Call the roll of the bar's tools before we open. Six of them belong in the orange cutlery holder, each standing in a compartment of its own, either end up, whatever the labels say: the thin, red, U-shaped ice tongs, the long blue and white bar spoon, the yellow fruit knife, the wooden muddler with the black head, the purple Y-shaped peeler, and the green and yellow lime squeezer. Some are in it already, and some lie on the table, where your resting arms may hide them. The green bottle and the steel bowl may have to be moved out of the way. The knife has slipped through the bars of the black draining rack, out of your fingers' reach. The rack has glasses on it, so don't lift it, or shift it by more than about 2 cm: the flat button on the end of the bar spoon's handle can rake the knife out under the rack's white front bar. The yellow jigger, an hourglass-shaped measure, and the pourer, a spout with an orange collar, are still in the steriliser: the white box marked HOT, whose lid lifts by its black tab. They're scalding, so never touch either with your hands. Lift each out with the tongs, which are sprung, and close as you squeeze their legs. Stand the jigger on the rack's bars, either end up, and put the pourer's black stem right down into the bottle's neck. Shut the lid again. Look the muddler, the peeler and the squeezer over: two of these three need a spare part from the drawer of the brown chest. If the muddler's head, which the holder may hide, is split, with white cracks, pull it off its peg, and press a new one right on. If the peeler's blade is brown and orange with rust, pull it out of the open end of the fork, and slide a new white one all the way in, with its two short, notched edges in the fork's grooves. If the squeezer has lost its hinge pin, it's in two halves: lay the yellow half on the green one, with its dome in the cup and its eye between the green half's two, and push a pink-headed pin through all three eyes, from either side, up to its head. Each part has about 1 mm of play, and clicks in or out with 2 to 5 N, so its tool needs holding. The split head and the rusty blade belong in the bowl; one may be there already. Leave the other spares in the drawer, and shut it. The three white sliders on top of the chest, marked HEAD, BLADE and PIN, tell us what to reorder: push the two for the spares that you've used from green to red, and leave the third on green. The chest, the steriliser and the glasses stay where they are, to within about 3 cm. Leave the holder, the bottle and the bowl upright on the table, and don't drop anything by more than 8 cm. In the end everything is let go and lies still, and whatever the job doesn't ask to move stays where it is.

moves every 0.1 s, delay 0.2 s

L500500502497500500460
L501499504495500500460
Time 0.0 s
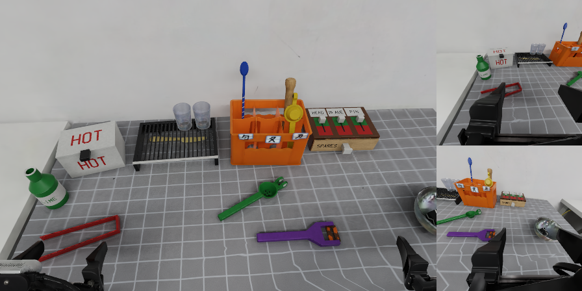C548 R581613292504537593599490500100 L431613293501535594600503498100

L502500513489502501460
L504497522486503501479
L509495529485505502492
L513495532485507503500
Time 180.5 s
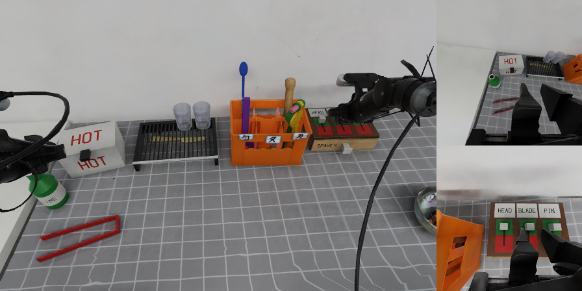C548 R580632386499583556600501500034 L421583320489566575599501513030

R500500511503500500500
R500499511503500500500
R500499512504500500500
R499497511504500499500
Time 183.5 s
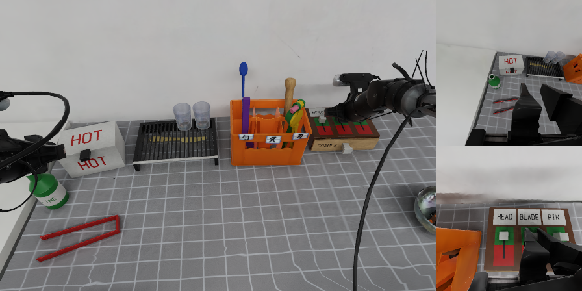C548 R580634390500581558600500500016 L421583320489566575599501513030

R501501486
R501501488
R501501489
R501501489
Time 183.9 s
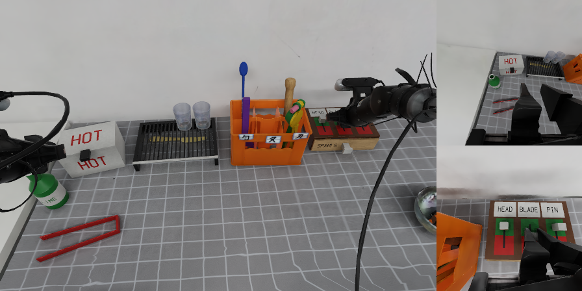C548 R580634385500581559600500500016 L421583320489566575599501513030

R501501489
R501501489
R501501492
R501500495
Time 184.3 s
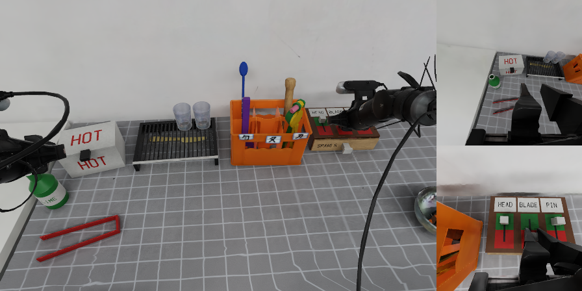C548 R580634382499581559600500500016 L421583320489566575599501513030

R501500497
R501500497
R501500497
R501500497
R501500498
R501500498
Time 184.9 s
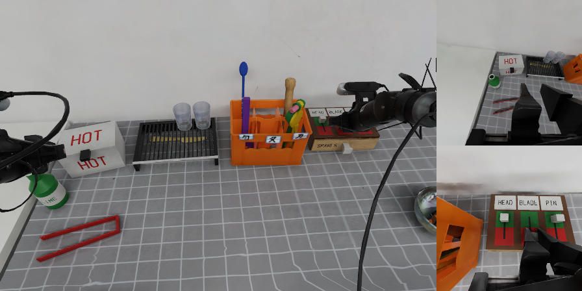C548 R580634381499581559600500500016 L421583320489566575599501513030

hold
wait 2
R501500499499500501519
R501500499499500501519
R500500499500500501512
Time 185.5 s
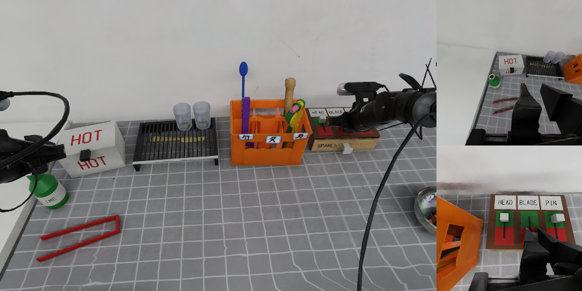C548 R580634381500581558600500500019 L421583320489566575599501513030

R498500500
R497500501
R498500502
R498500502
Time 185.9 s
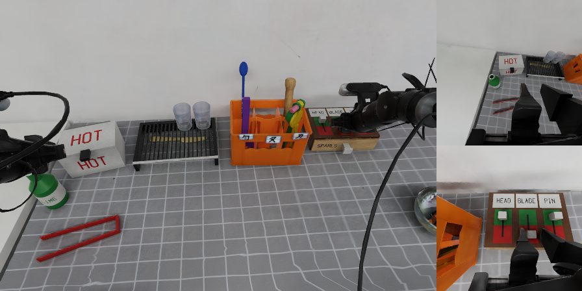C548 R581635380499582558600501500034 L421583320489566575599501513030

R498499502
R499500502
R499500502
hold
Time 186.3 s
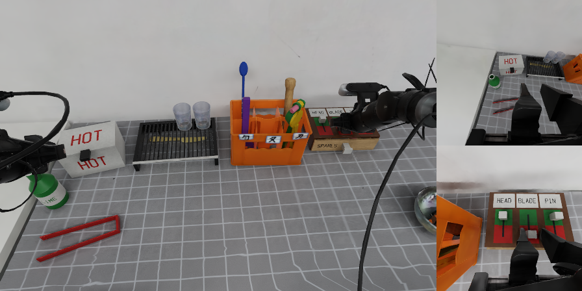C548 R580635380499582558600501500034 L421583320489566575599501513030

hold
hold
R499494498
R499487496
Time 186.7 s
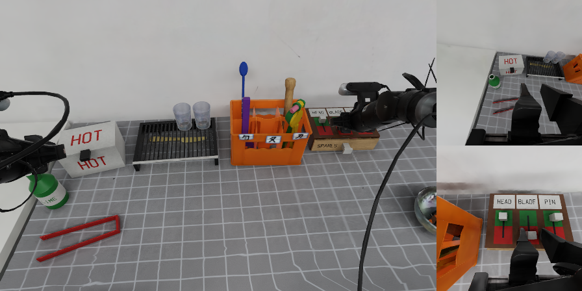C548 R580634381499581558600501500034 L421583320489566575599501513030

R505481497
R510479497
R518485502
R524490506498501499500
R524495507
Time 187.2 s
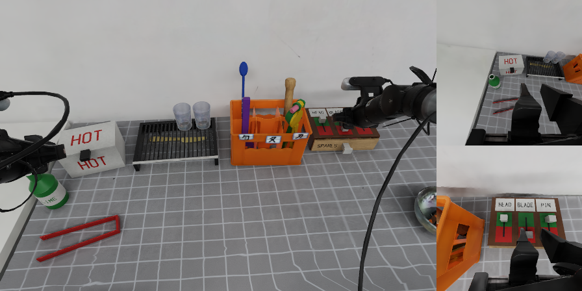C548 R581629381499581559600501501034 L421583320489566575599501513030

R521501506
R517505503
R512505501
R510504501
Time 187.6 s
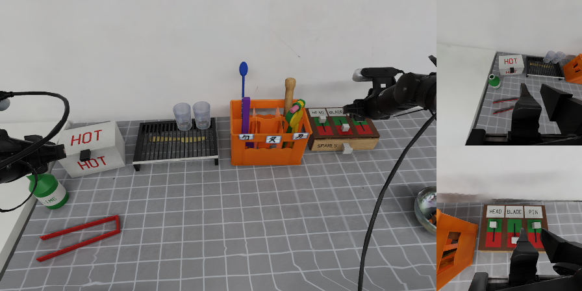C548 R588626384500580560600500501034 L421583320489566575599501513030

R510503501
R511504501
R512504501
R512504501
